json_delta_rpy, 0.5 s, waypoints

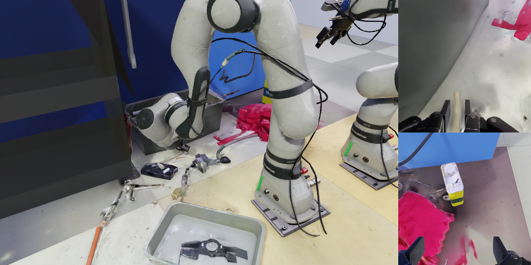R 347 -276 383, 47 -2 -88, 0 -100 2, 89. L 376 426 18, 39 -51 -77, -84 -55 -6, 23. Camera -510 787 724, 75 -38 -54, -45 -89 0

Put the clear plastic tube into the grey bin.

{"left": {"position": {"x": -1.2, "y": 1.3, "z": 0.3}, "rotation": {"roll": -0.2, "pitch": -0.1, "yaw": 0.3}, "grip": 0.00}}
